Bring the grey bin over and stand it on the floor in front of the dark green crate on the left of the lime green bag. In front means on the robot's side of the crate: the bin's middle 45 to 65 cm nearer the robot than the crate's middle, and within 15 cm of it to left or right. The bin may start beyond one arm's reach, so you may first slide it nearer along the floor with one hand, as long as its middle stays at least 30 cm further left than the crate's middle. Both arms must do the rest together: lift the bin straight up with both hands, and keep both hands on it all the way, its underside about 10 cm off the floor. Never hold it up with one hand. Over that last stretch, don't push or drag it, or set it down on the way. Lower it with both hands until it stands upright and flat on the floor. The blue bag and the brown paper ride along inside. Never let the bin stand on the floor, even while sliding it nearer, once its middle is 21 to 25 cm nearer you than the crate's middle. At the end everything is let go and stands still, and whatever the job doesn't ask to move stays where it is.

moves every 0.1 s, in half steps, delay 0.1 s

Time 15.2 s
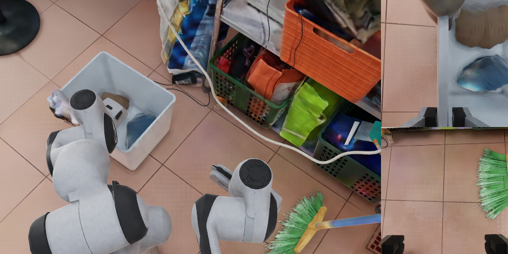C562 R533783348500599515580508441078e532697226 L431809404505600507559492581025e452695303

L501506496500502500514
L501506496
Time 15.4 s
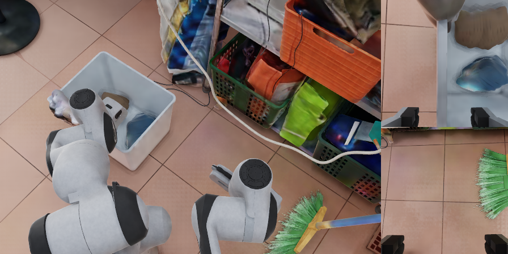C562 R533783348500599515580508441078e532697226 L431808404505600507559491580050e452695303

L501506496
L501506499
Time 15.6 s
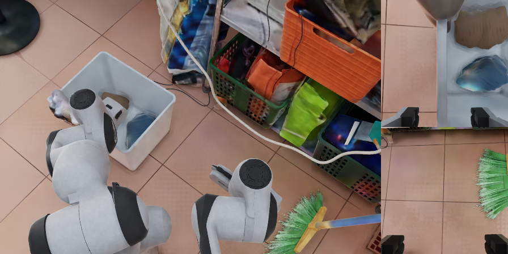C562 R533783348500599515580508441078e532697226 L431808404505600507559491580050e452695303

R492500509 L501490499
R484500520 L501472499
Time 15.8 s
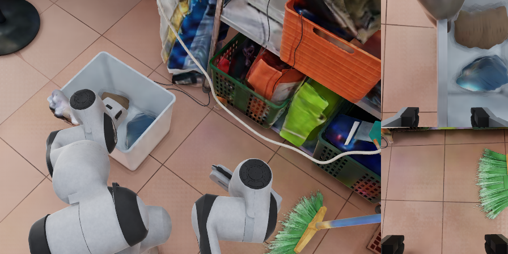C562 R533783348500599515580508441078e532697227 L431808404505600507559491580050e452695302

R474500536 L500446497
R472500545 L500436497
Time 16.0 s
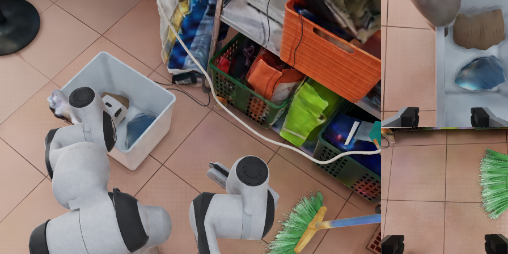C562 R531783350500599515580508441078e532696229 L431804404505600508559491580050e452696299

R469500545 L499434501
R467500544 L499438504
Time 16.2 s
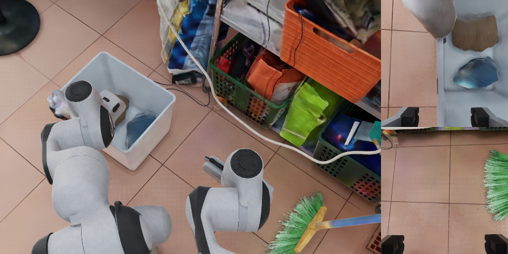C562 R528783355500599515580509441078e533695234 L431796404505600508559491580050e453698293

R467500544 L493440513
R467502544 L491442519
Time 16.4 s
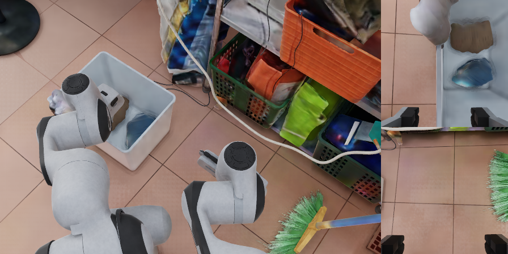C562 R524783359500599515580508441078e534694239 L431789405505600508559491580050e454699291

R467502544 L483452533
R466502542 L479464546
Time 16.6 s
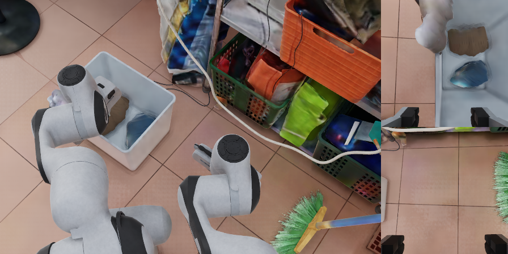C562 R521783364500599515580508441078e536694244 L429783407504600508559491580050e454699291

R466502542 L471484560
R466502542 L470494565
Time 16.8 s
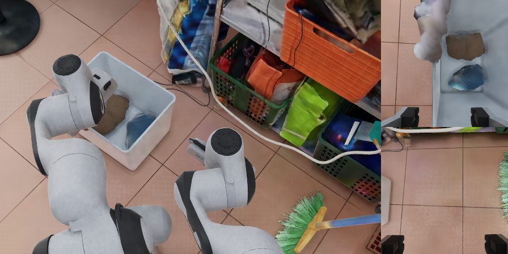C562 R517783368500599515580508441078e538693250 L426779412504600508559491580050e453697295

R466504542 L471502560500506497500
R465504541 L474506557501512499500
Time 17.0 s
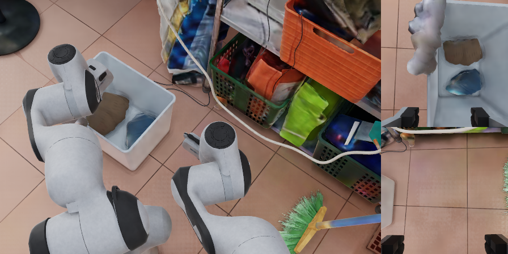C562 R514783372500599515580509441078e540694255 L423778418504600507560492580050e452695302

R463504539 L475510550501524499500
R466504539 L476512549504534498500
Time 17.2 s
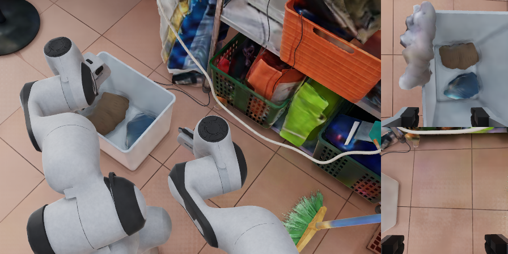C562 R510784376500599515580509441078e543694261 L420777424504600508565491576050e450694308

R463504539 L477514547504538498500
R463504539 L477516547506538500500
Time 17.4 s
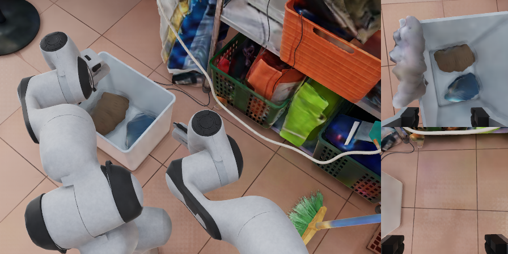C562 R507784380500599515580509441078e546695267 L417778428505599509574490566050e448693314

R462504538 L476518549506538500500
R462504538 L475518550504538498500
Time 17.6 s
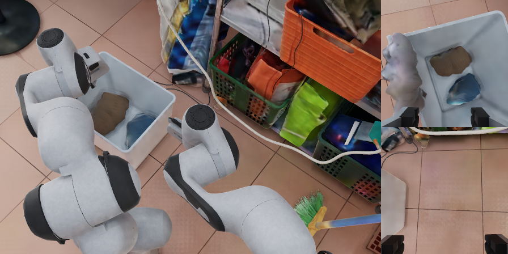C562 R503785384500599515580509441078e548697273 L415779433506599510583489555050e447693319

R462506538 L475518550504538498500
R460506537 L475518553504538498500
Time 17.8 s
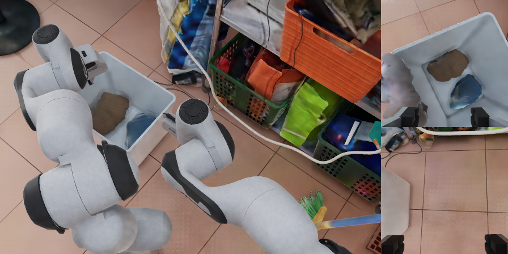C562 R499785388500599515580509441078e550699279 L412780438508599511590488542050e446693324

R460506537 L475520553506538500500
R460504537 L473522549506536500500
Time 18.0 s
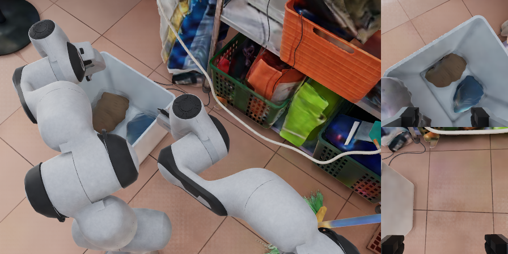C562 R495786392500599515580509441078e551702284 L410781443509599512595488529050e446693330

R460506537 L476522549506536500500
R460508537 L475522548504538498500
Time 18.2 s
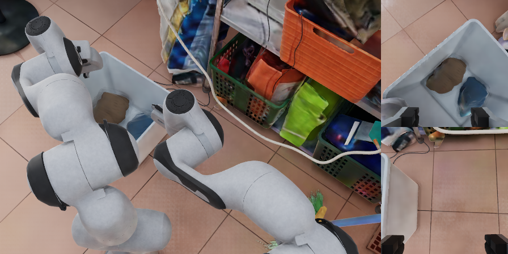C562 R491786396500599515580509441078e551705289 L407782448510599512598488515050e446694336

R459508535 L475524548504538498500
R459508535 L476524543504538498500
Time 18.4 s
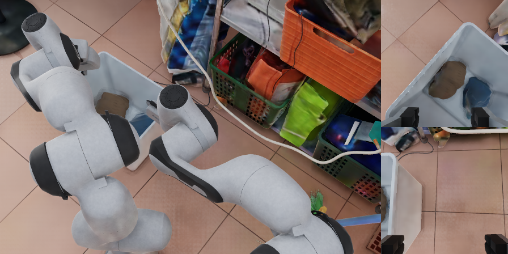C562 R487787399500599515580509441078e550708294 L405784452512598513599488501050e446695342

R459508535 L479524540506536500500
R459508535 L480522536506536500500
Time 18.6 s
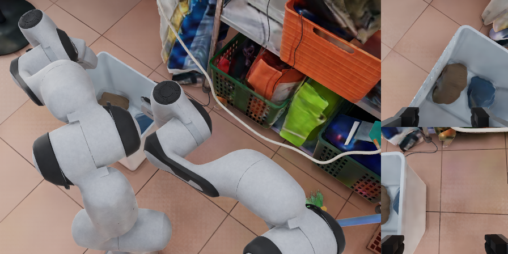C562 R483788403500599515580509441078e549711298 L402785456514598513598488487050e446696348

R457508534 L480524533506538500500
R460506531 L484524529503536500500
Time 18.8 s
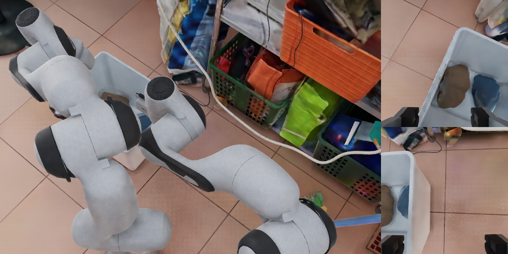C562 R479789406500599515580509441078e547715302 L400787460515598513596489473050e445698352

R474504519 L489518517503520500500
R479504516 L495514511503516500500
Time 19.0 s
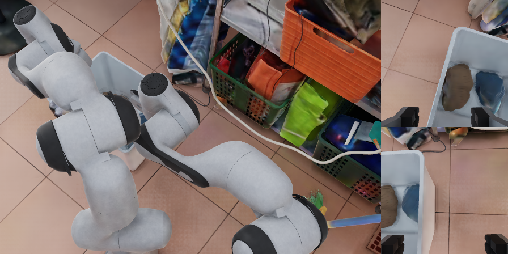C562 R475790409500599514580509441078e544718305 L399788462516598513592489462050e445699356

R481504515 L497514509503520500500
R476506516 L495518509501518499500
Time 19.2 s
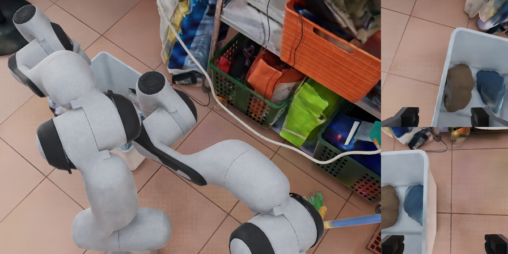C562 R474790411500599515580509441078e543720307 L399788463517598513589490456050e445700357

R478506512 L495518509500514500500
R488502507 L496514507500510500500
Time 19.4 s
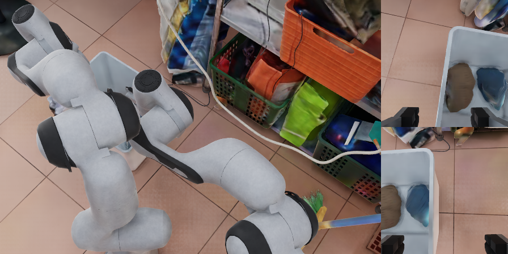C562 R471791412500599514580508441078e541722308 L398789464518598512587490451050e444701358

R489500506 L499512504501508499500
R488502507 L497514503501510499500
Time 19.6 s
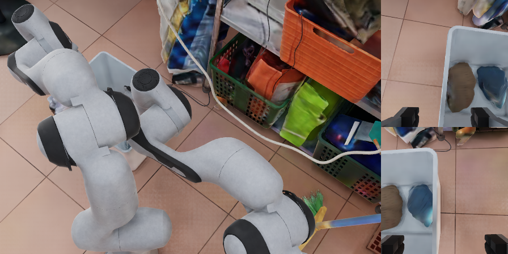C562 R471791413500599514580508441078e540724309 L398789464518598512585491448050e444701359

R483504509 L497514503501510501500
R485504508 L499514504501510501500
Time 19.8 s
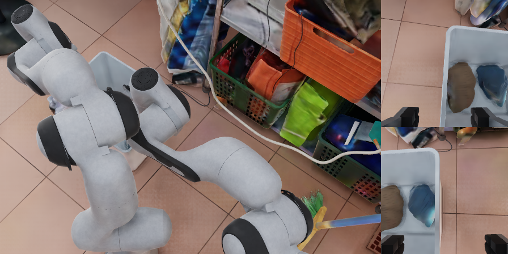C562 R469791414500599514580508441078e539725310 L398790465519597512583491445050e444701359

R489502506 L499512504500508500500
R494500503 L499514501
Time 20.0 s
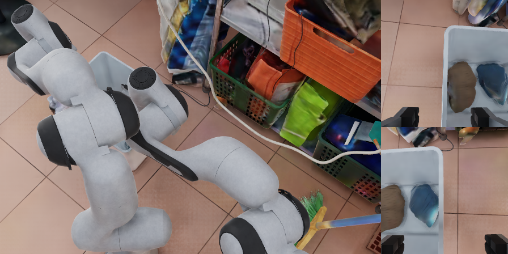C562 R468791415500599514580508441078e538726311 L398790465519597512581491442050e444701360

L499512501
L501510501
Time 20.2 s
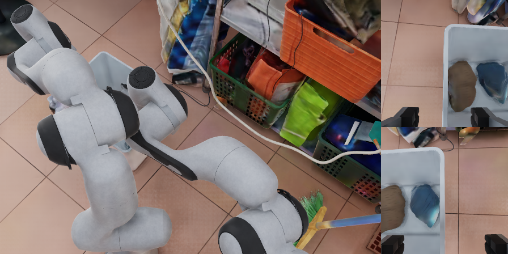C562 R468791415500599514580508441078e538726311 L397790465519597512580491441050e444701360

R496500499 L499510501
L499510501
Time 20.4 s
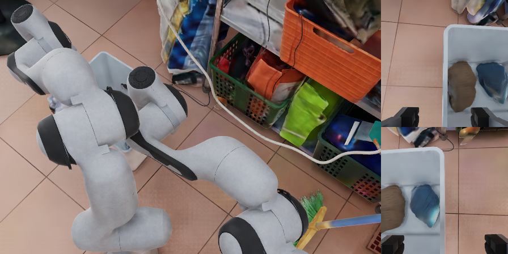C562 R468791415500599514580508441078e538726311 L397790465519597512580491441050e444701360

L499510501
L501510501
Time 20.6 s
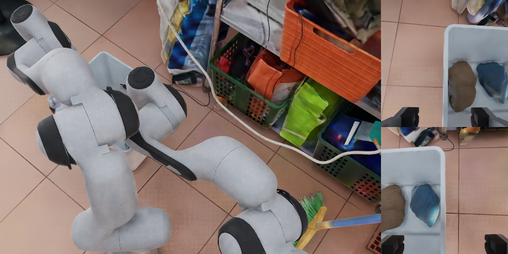C562 R468791415500599515580508441078e538726311 L397790465519597512580491441050e444701360

L501510501
L500508500
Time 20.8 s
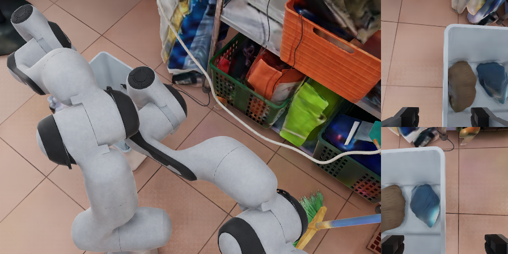C562 R468791415500599515580508441078e538726311 L397791465519597511580491441050e444702360

L499506501
L500506500
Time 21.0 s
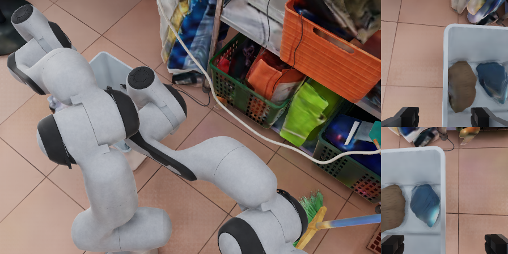C562 R468791415500599515580508441078e538726311 L397791465519597511580491441050e444702360

L500506500
L500506500
L500506500
L500506500
L499506501
hold
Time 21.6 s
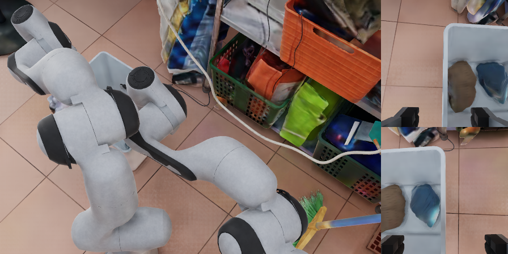C562 R468791415500599515580508441078e538726311 L397791465519597511580491441050e444702361

hold
hold
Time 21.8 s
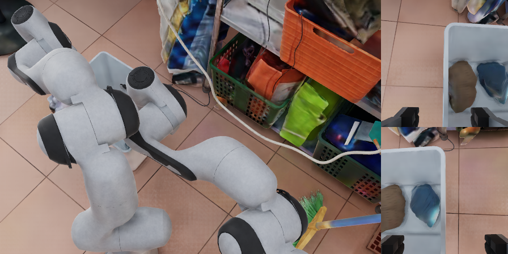C562 R468791415500599515580508441078e538726311 L397792465519597511580491441050e444702361

hold
R499524501500498500470 L504524501500500500486
R497548503500498500470 L509548503500502500486
R496560507500500500483 L510560504
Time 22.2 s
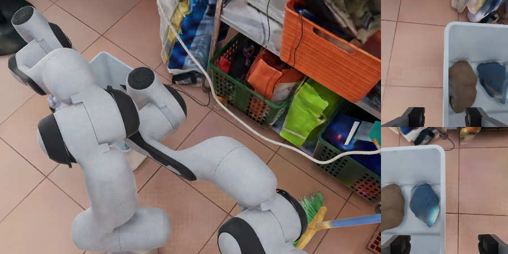C562 R468794415500599514581508441055e538727311 L398794465520597511580491441034e444702362

R499548507501500501505 L509548505501502501506
R500528506503500500507 L507530504
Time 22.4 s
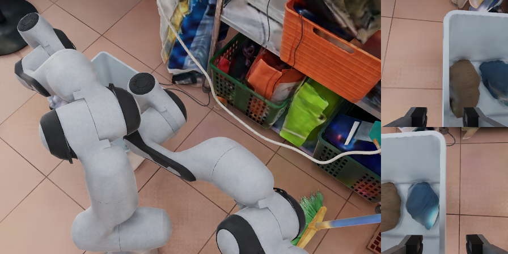C562 R467801416500599514581508442045e537730313 L399801466519598511580491440034e444704364

R500514503 L506516500
R499516501 L504516501
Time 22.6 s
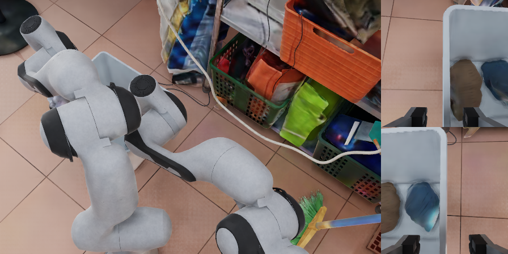C562 R467803416500599514581508442047e537730314 L399803466519598511580491440034e444704365

R499518501 L504516501
R502520504 L506520503
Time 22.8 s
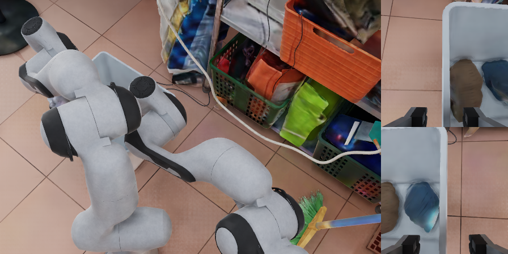C562 R467804416500599514581508442047e537731314 L400804466519598511580491440034e444705366

R502516504 L504518501
R500512503 L503512503
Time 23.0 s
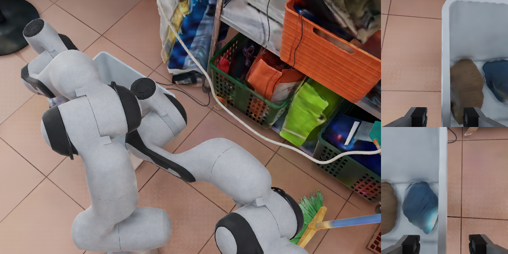C562 R467807417500599514581508442047e537732314 L400807466519598511580491440034e444705367

R499512501 L503512503
R497516503 L504516501
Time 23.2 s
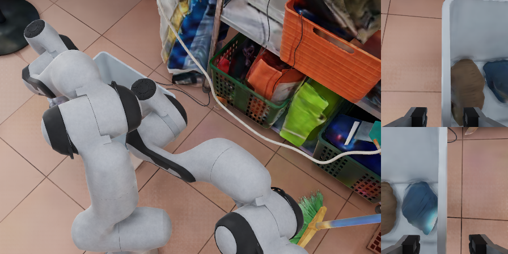C562 R467808417500599514581508442047e537732315 L400808466519598511580491440034e444706367

R500512503 L503512500
L501504499
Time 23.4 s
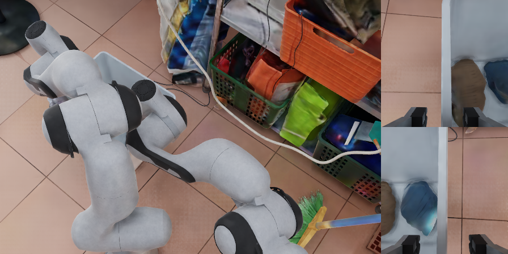C562 R467809417500599514581508442047e537733315 L401809467519598511580491440034e444706368

hold
hold
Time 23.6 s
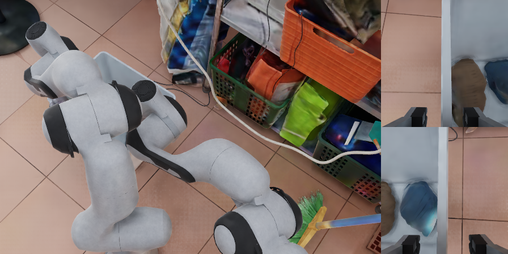C562 R467810417500599515581508442047e536733315 L401809467519598511580491440034e444706368

hold
hold
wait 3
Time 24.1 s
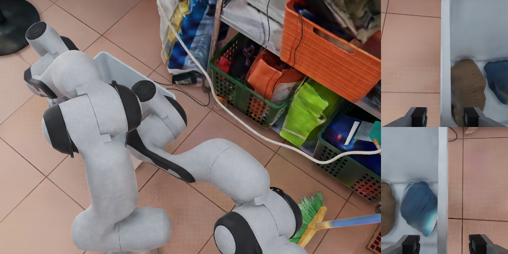C562 R467810417500599515581508442047e537733315 L401809466519597511580491440034e444706368

hold
R500500500500500500460 L500500500500500500465
R500500500500500500460 L500500500500500500465
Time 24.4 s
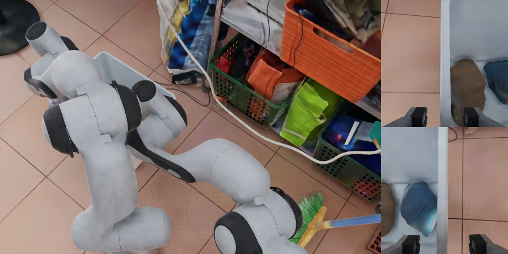C562 R467810417500599515581508442040e537733315 L401809466519597511580491440027e444706368

R500500500500500500467 L500500500500500500479
R500500500500500500489 L500500500500500500490
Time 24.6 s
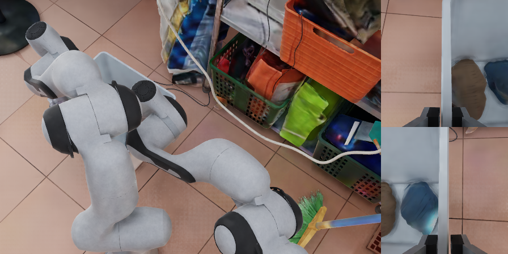C562 R467810417500599515581508442011e537733315 L401809466519597511580491440010e444706368

R500500500500500500491 L500500500500500500490
R500500500500500500491 L500500500500500500490
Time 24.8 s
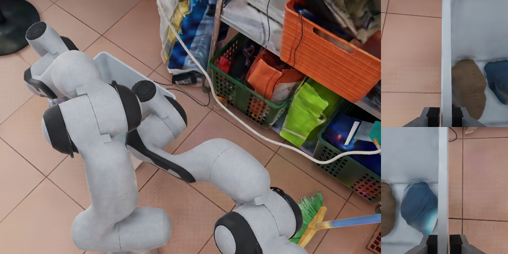C562 R467809417500599515581508441010e537733315 L401809466519597511580491440010e444706368

R500500500500500500491
R500480500 L500480500
R500460500 L500462500
R500430500 L500432500
R499416501 L499416501
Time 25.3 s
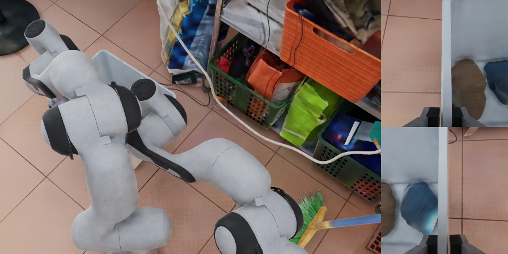C562 R467805417501599515581509441010e537732314 L401805466519597512580492440010e444705366

R499414501 L499416501
R499418501 L499420501
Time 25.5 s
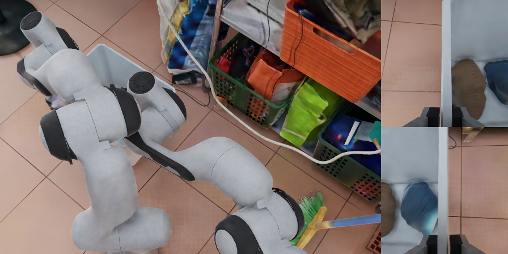C562 R467797417501599515581509441010e536729312 L401796467519597512580492440010e444703362

R500432500 L500434500
R499442501 L499444501
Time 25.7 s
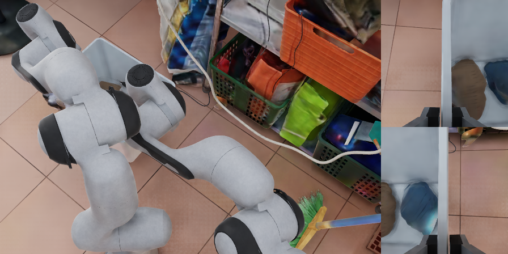C562 R467789417501599515580509441010e536728311 L401789467519597512580491440010e444701360

R499470501 L499472501
R499488501 L499490501
